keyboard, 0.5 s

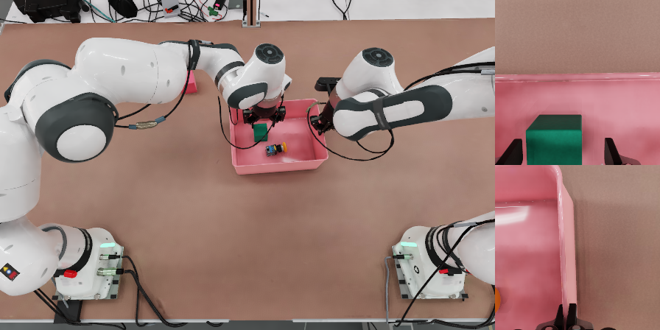R 243 834 441, -11 99 -1, 99 11 7, 6. L 45 866 485, 0 100 1, 100 0 6, 72. Camera 935, -1 93 36, 100 1 0

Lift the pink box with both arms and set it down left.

R> x6 L> a72 r51 s36 l5 x13
